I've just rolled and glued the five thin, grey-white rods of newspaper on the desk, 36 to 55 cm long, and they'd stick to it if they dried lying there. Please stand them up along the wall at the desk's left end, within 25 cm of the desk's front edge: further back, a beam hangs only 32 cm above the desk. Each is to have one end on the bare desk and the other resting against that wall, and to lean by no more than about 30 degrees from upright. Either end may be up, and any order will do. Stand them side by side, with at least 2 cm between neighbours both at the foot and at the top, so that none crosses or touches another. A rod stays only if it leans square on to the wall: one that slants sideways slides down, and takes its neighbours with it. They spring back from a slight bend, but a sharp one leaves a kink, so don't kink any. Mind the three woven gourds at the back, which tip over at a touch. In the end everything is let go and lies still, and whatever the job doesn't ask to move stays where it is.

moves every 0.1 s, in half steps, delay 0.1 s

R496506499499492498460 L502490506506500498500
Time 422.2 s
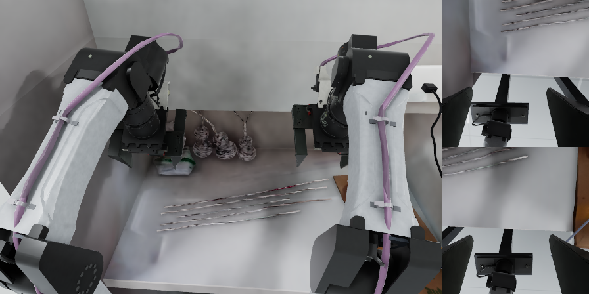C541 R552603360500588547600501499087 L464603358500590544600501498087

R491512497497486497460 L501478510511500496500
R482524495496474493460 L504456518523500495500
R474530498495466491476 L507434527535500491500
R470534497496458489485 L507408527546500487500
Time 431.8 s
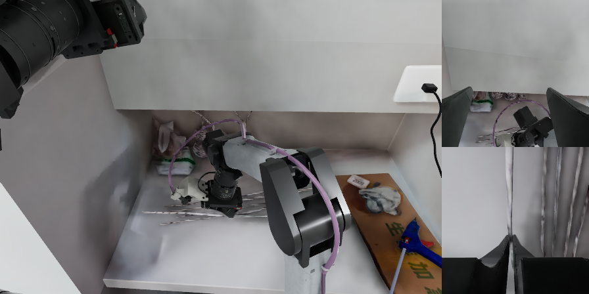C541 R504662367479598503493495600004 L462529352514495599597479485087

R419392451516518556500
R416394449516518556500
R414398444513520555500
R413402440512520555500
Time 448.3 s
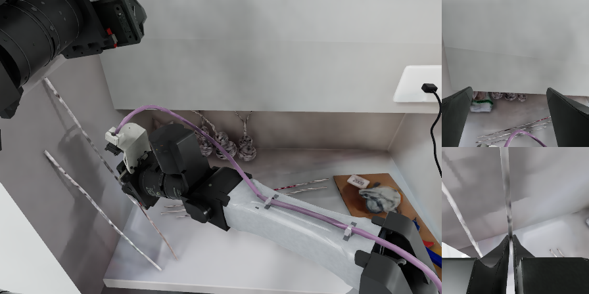C541 R449612350414530542542493591004 L462529352514495599597479485087

R492486502506504504500
R494486500506504504500
R496486499505504503500
R496488501505504503500
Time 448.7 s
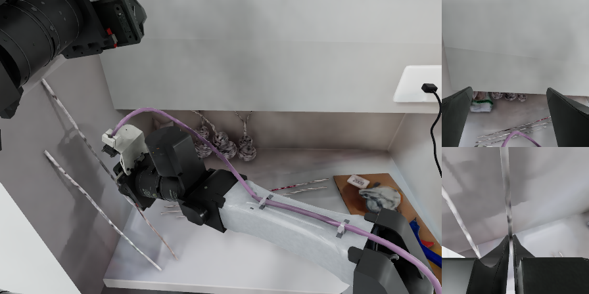C541 R448612350414529542542493591004 L462529352514495599597479485087

R499486503505504503500
R501486502505504503500
R503484501505502503500
R503484501505502503500
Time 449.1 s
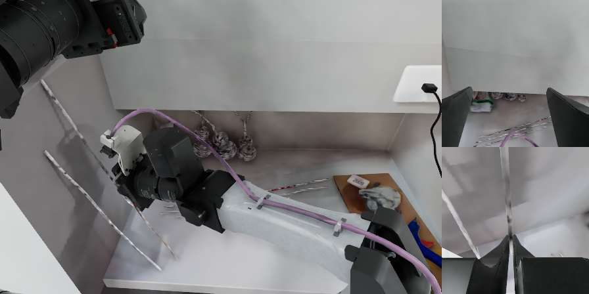C541 R447613350414529543542492590004 L462529352514495599597479485087

R503484501505502503500
R503484501505502503500
R503484501505502503500
R502486499
R502486499
R501486497
R501486497
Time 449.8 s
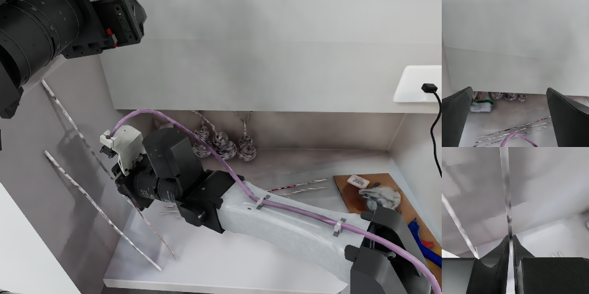C541 R447613350415529544543492590004 L462529352514495599597479485087

R501486497
R502486499
R501488497
R501492497
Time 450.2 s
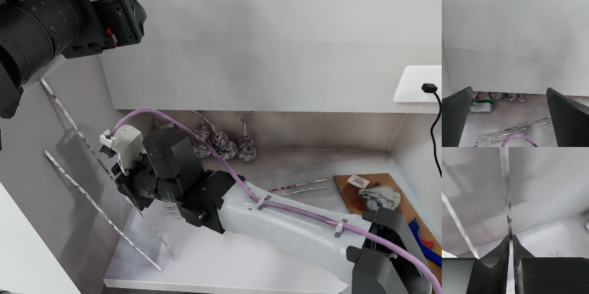C541 R447612350415528544543491590004 L462529352514495599597479485087

R500496500
hold
hold
hold
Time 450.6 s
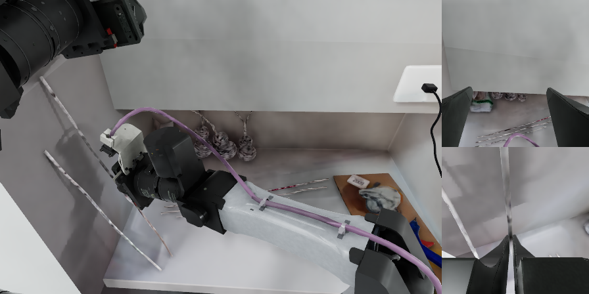C541 R447611350414527544543491590004 L462529352514495599597479485087

R500500500500500500514
R500500500500500500512
R500500500500500500507
hold
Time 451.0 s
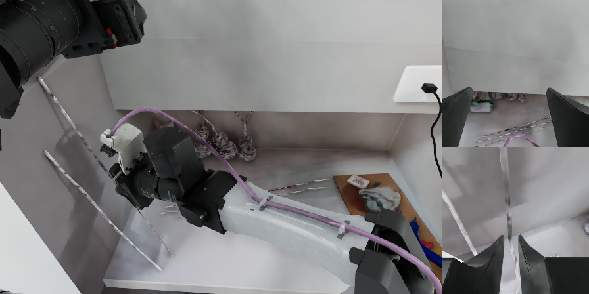C541 R447611350414527544543491590016 L462529352514495599597479485087

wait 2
R513496494
R525492488
R542504486498498492509
R552520492496494482509
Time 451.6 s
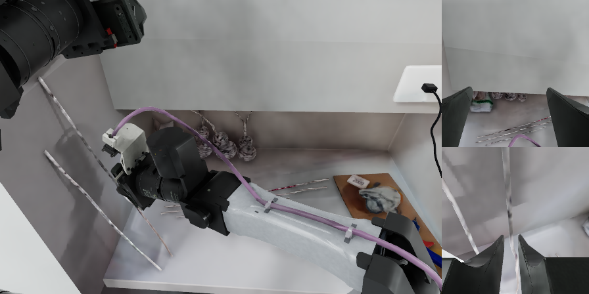C541 R449610349414527544543490590017 L462529352514495599597479485087

R559546506493490473505
R561560512493484466500
R540540508496486476500
R532534509500482479500
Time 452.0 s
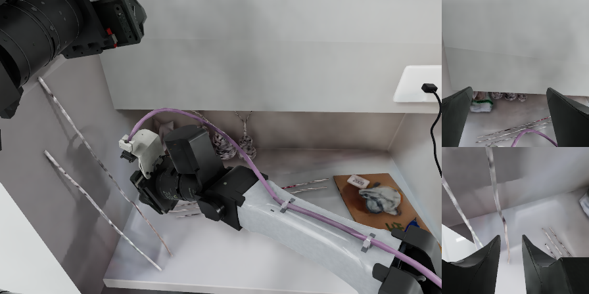C541 R459616350419540542541489591024 L462529352514495599597479485087

R536540514496480476500
R540544521496482474500
R536544526498480473500
R535544529498480473500
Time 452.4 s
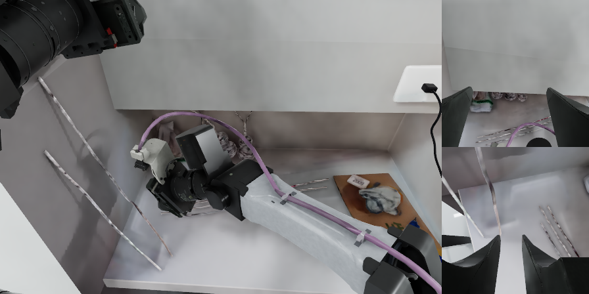C541 R468626352424555535533486593024 L462529352514495599597479485087

R538546534498480473500
R541550537498480475500
R542550539498480475500
R540550540498480475500
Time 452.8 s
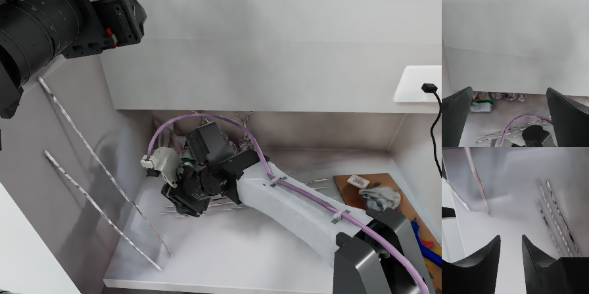C541 R477636356433569528524485596024 L462529352514495599597479485087

R524532530499482484500
R525534532499484484500
R533538536498484480500
R541552543495484477500
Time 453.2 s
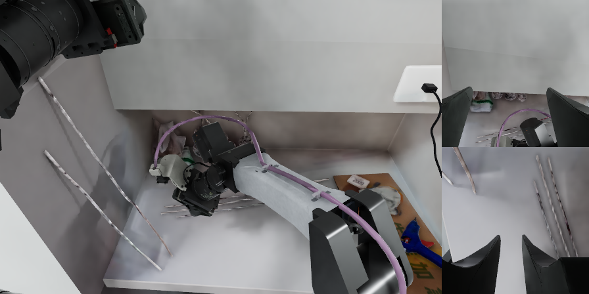C541 R482643360440577522516484597024 L462529352514495599597479485087

R533542536496486482500
R536540539498488480500
R541542543498486475500
R551554553497486472500
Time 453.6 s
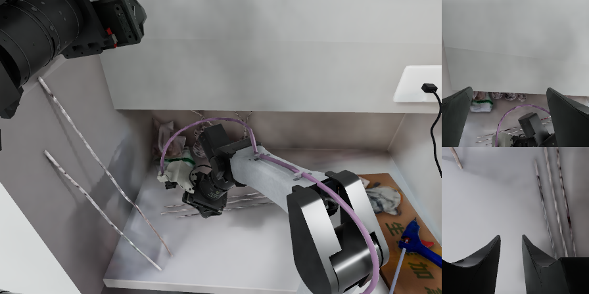C541 R489652365449585515507487599024 L462529352514495599597479485087

R540542540497490478500
R543542541496490476500
R546540546496488474500
R552550550495488470500
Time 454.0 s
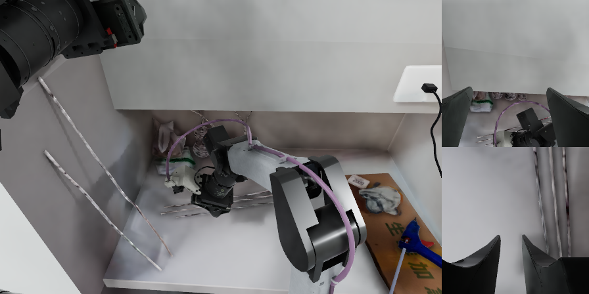C541 R494659369458590511501488599024 L462529352514495599597479485087

R559554552493486465500
R558550550494486462500
R552540550496486468500
R550534543495488470500
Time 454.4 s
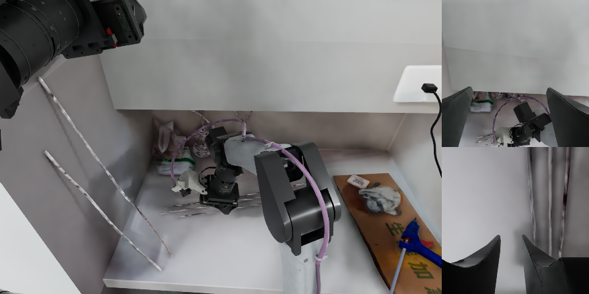C541 R503668377475597505492492599024 L462529352514495599597479485087

R544526538495490472500
R538524534496492476500
R535522529495492478500
R528518522494496483500
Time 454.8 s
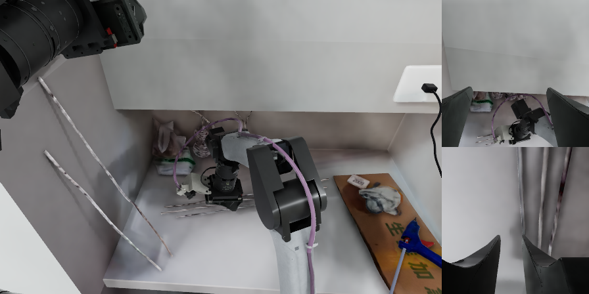C541 R508671382487599503485495599024 L462529352514495599597479485087

R525516519494496487500
R524516515494498487500
R524516515494498487500
R524518515494498487500
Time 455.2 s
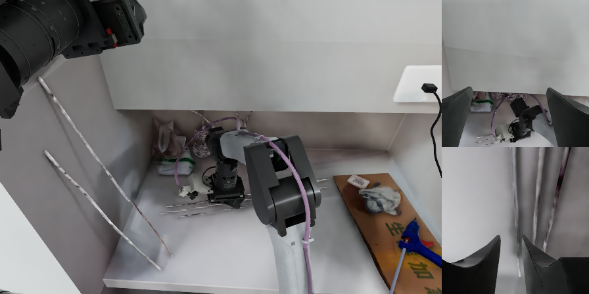C541 R510672385493600502482497598024 L462529352514495599597479485087

R524518515494498487500
R521516512493498490500
R517512507494500494500
R512510505494500496500
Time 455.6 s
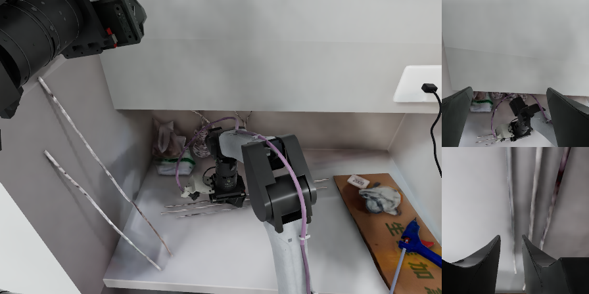C541 R512673386498600501480498598024 L462529352514495599597479485087

R511510503494502496500
R509510503495502497500
R509512503495502497500
R509510501
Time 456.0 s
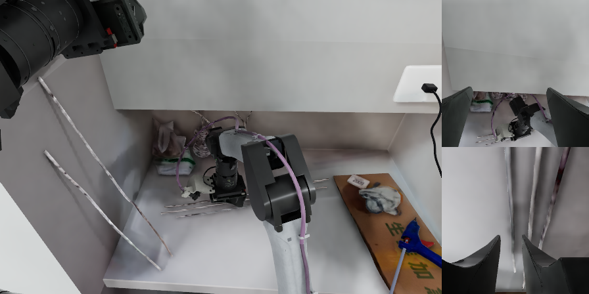C541 R513674387499600501480499598024 L462529352514495599597479485087

R506508500
hold
hold
hold
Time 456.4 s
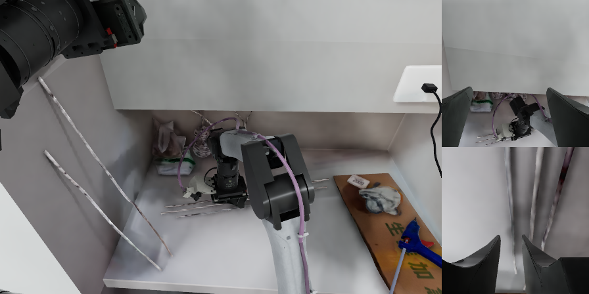C541 R513675387500600499481501598024 L462529352514495599597479485087

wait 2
R501514496
R502528493
R501536491
R503542484
R505534484495500497495
R503522484495500497495
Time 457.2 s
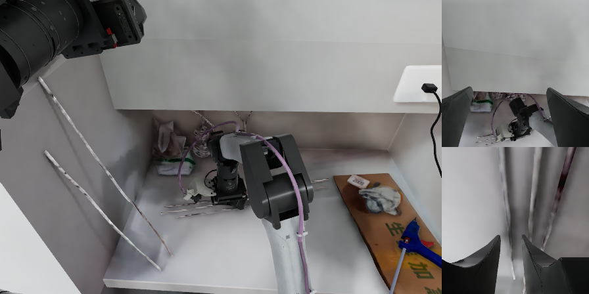C541 R513677388499600500481500598024 L462529352514495599597479485087

R502516487497500499494
R503514489497500499494
R503514489497500499494
R502514487497500499495
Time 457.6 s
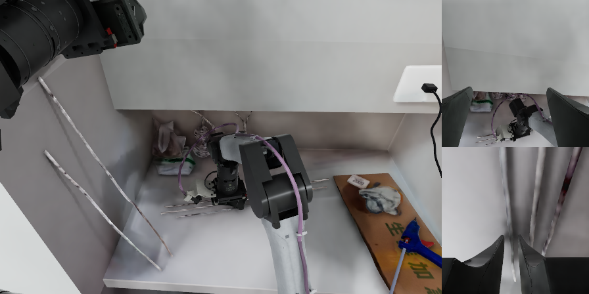C541 R513679387500600499481500598015 L462529352514495599597479485087

R503510489497500499495
R501508489497500499495
R502508487496500499495
R504508486496500499495
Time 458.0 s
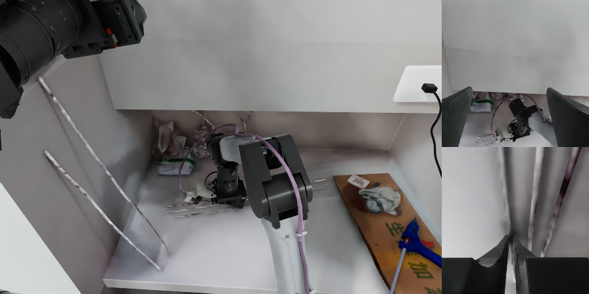C541 R513679388500600501481499598006 L462529352514495599597479485087

R501508485
R501508485
R501508485
R501508485496500499507
R501492485
R501476485
R491458473497502505500
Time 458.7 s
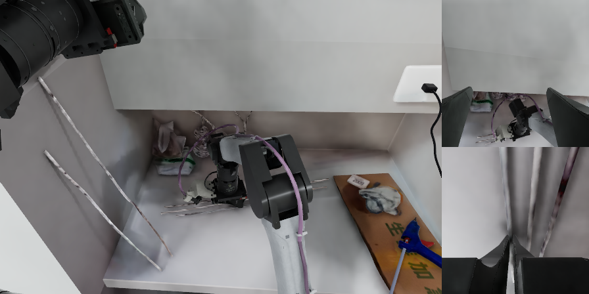C541 R513679388500600502480498598003 L462529352514495599597479485087

R474442473506506513500
R456424462514510523500
R435408454519514532500
R418400453522516543500
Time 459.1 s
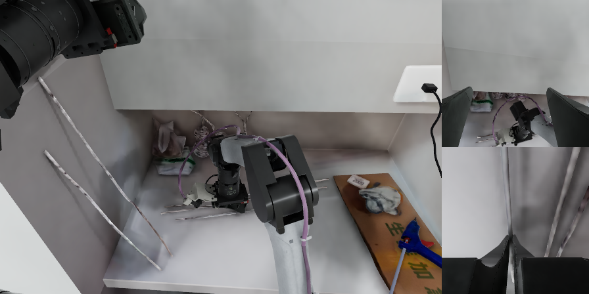C541 R513675380498600498483501599003 L462529352514495599597479485087

R411400453522520550500
R408406450517522553500
R406408450514522556500
R402410452513522559500
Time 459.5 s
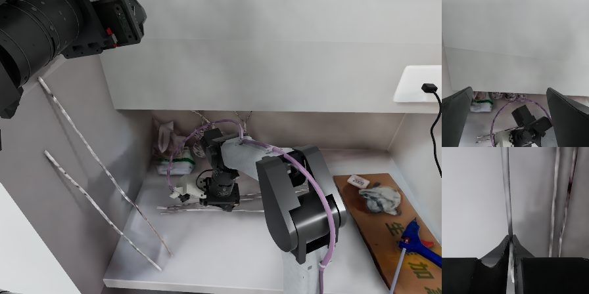C541 R502663373479597511492487599003 L462529352514495599597479485087

R400410452509522560500
R399412455507520561500
R400414459505520561500
R403418460503518560500
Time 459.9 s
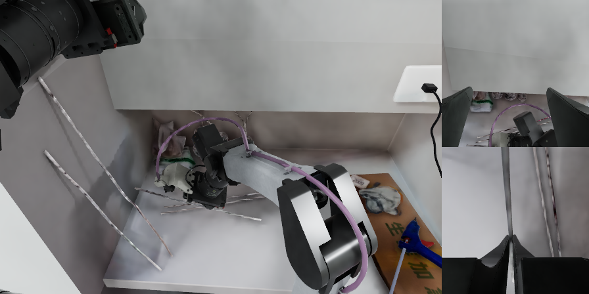C541 R489653369456587523506477597003 L462529352514495599597479485087

R405420459501518561500
R408424462499516561500
R412426463496516560500
R416432466496514558500
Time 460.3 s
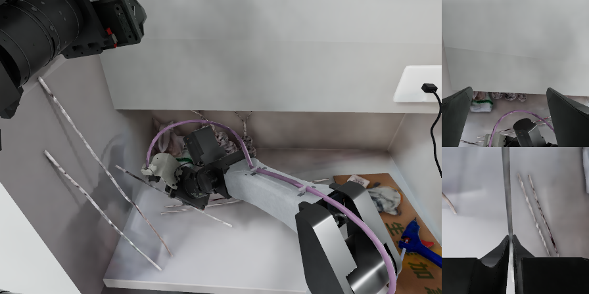C541 R474644366436569533522475594003 L462529352514495599597479485087

R418438468496514558500
R423448470494512554500
R429454470493512551500
R438466476495512542500
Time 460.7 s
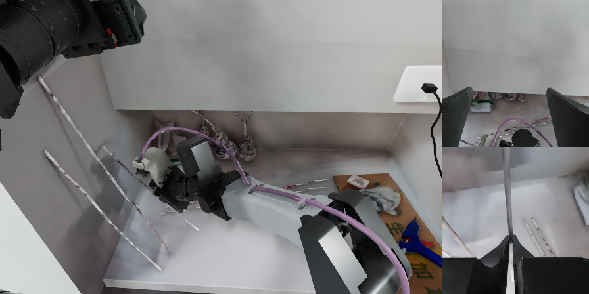C541 R462639365423550540533478592003 L462529352514495599597479485087

R446476482494510533500
R467486488494510521500
R475502495493508511500
R479508499494506506500
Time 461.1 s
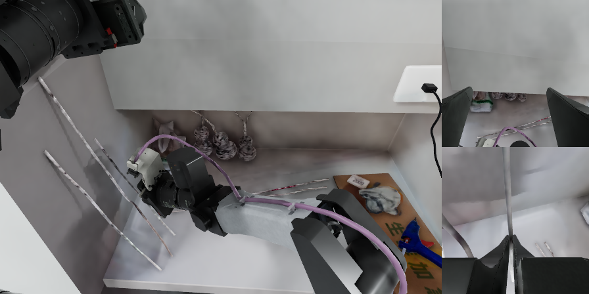C541 R453636362416534543540485590003 L462529352514495599597479485087

R477506501497504505500
R479502499
R480498498
R481498500
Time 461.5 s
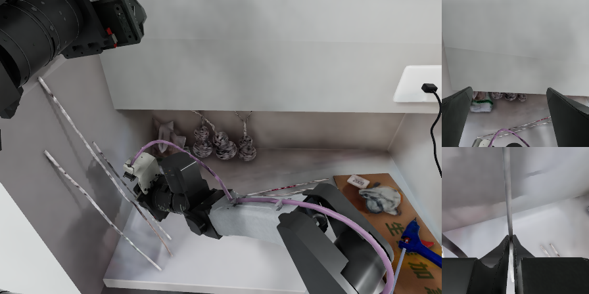C541 R450639362417535543541487590003 L462529352514495599597479485087

R481498500
R485494499
R487492498
R487494498
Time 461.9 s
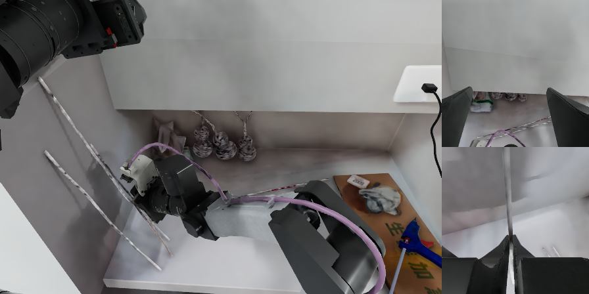C541 R449641362417534544542487590003 L462529352514495599597479485087

R489494499
R491492499
R493492498
R493490498
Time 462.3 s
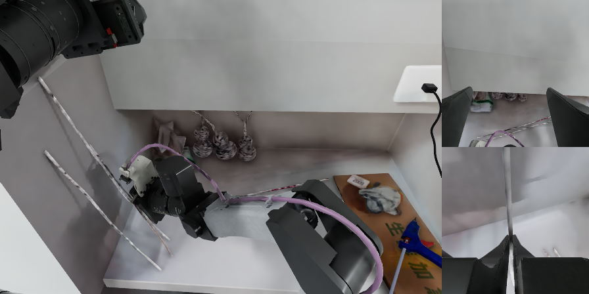C541 R448641362417534544542487590003 L462529352514495599597479485087

R493490498
R493490498
R494490500
R494490500
R494490500
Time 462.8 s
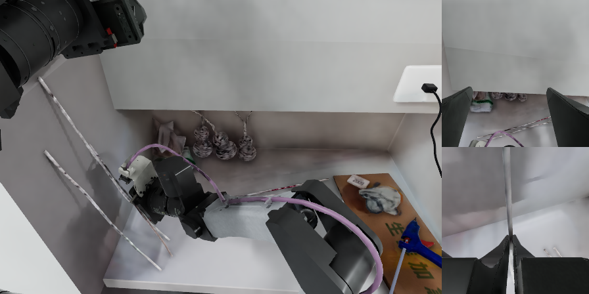C541 R448641362417534544542487590003 L462529352514495599597479485087

R496490501
R497490503
R497490503
R497490503
R497490503
R497492503
R497492503
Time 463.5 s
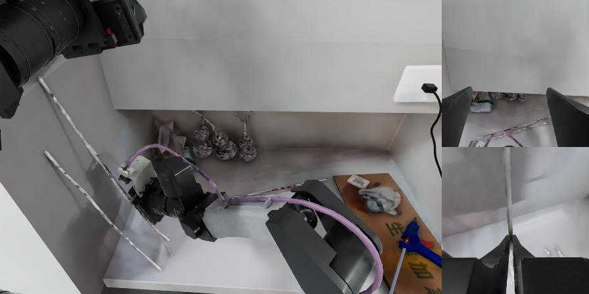C541 R447641362417534544542488590003 L462529352514495599597479485087

R498494501
R498494501
hold
hold
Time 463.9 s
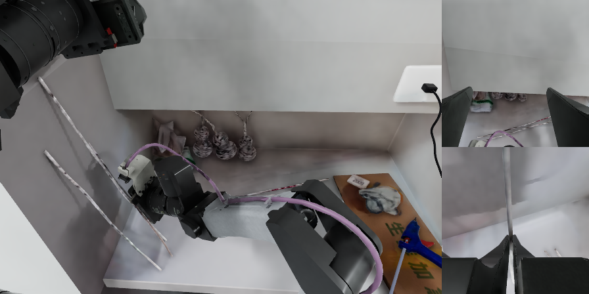C541 R447640362417533544542488590003 L462529352514495599597479485087

hold
hold
R500500500500500500514
R500500500500500500507
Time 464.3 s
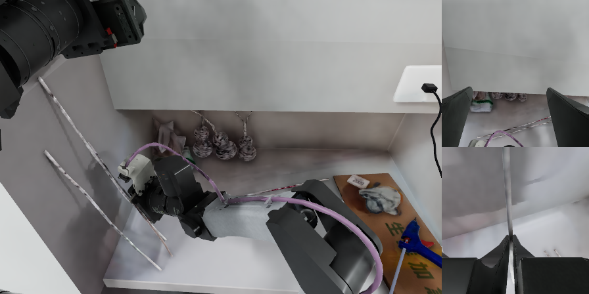C541 R447640362417533544542488590006 L462529352514495599597479485087

hold
hold
hold
hold
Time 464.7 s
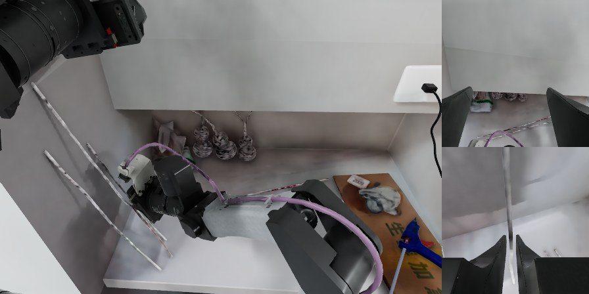C541 R447640362417533544542488590011 L462529352514495599597479485087

hold
R513494494
R525490488
R544494486498496494500
R558502483498494486500
R571522492496488476507
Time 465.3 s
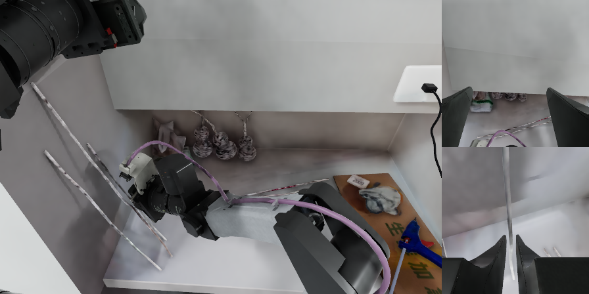C541 R450638362417535544542488590011 L462529352514495599597479485087

R574534495496484468507
R575536503499480465511
R568520514503474465507
R540500514508478480500
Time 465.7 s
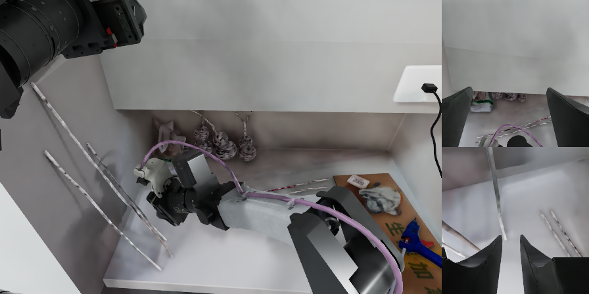C541 R463647361425555537537488592022 L462529352514495599597479485087

R539510517508476479500
R551534515499476471500
R549538516499480471500
R550538524500478473500
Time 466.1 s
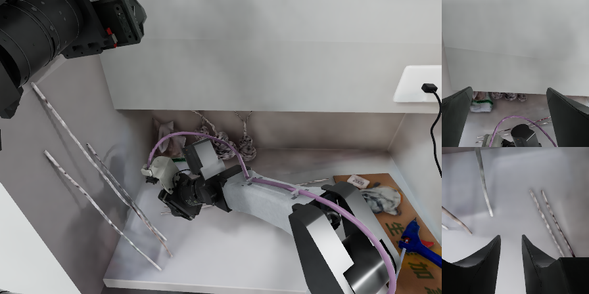C541 R471649364431566531527484595024 L462529352514495599597479485087

R554538525499476471500
R552536525500478473500
R553540527499478471500
R559542532498478469500
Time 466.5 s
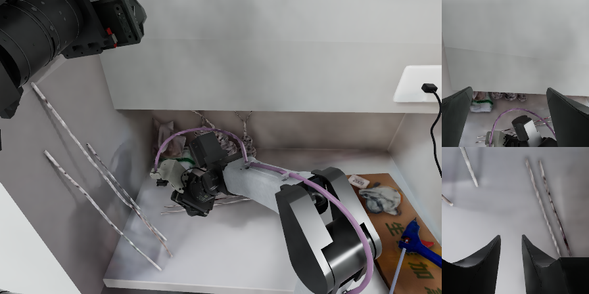C541 R479655368440576524518484597024 L462529352514495599597479485087

R557540532499480471500
R564542534498480469500
R567542537497478465500
R560538535498482469500
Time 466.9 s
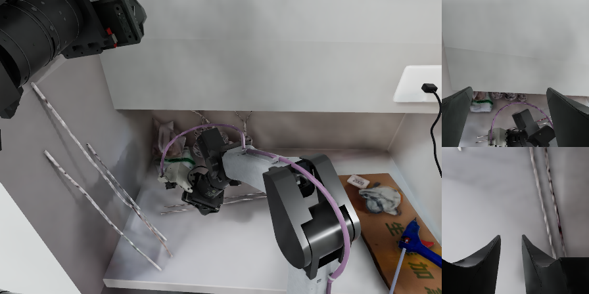C541 R488661373452586515506486599024 L462529352514495599597479485087

R565540538497480465500
R569540539496480461500
R560534535496482468500
R564534534495482466500
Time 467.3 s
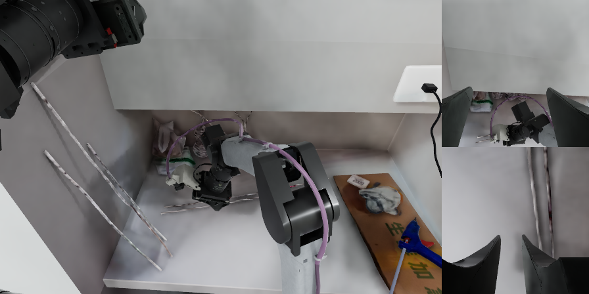C541 R496667380466594510496488599024 L462529352514495599597479485087

R563530532493482465500
R556528530494484468500
R552526525495486470500
R548522518494486475500
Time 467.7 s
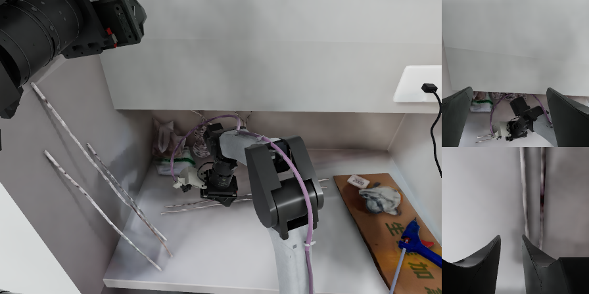C541 R503670386481598506488492599024 L462529352514495599597479485087

R545520517493488477500
R542520512491490480500
R533516506493492485500
R528514502494492487500
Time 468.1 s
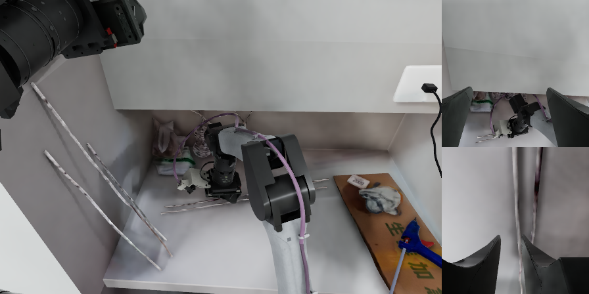C541 R508672390490599504483494598024 L462529352514495599597479485087

R528514502492494488500
R528516503492494488500
R530518503489494487500
R530518501489494487500
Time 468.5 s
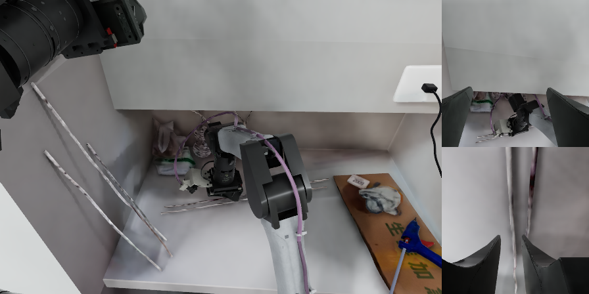C541 R509673392494600504480495598024 L462529352514495599597479485087

R525514498493496490500
R522512495494496494500
R518510492492498494500
R516510491492498496500
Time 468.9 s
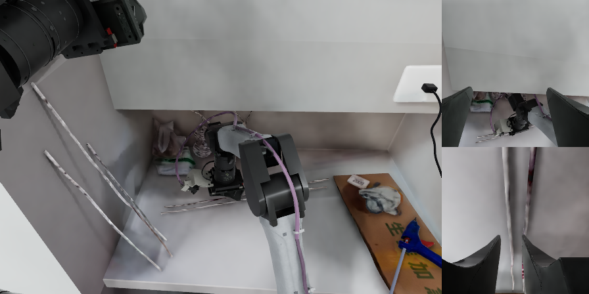C541 R511673393498600502479497598024 L462529352514495599597479485087

R516512491492498496500
R515514489492498496500
R513512489492498496500
R508510491495500497500
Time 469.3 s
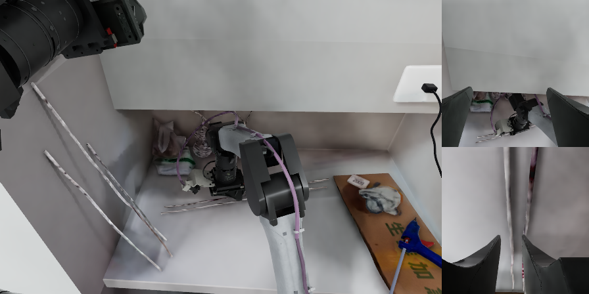C541 R512674393499600501478499598024 L462529352514495599597479485087

R504506492
R503504495
R503504495
R503502495
R503502495
R501504496
R501502496
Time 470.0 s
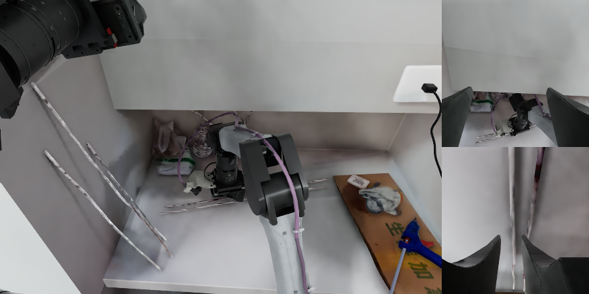C541 R513674392500600500478500598024 L462529352514495599597479485087

hold
hold
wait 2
R499514498500498500500
R501528496
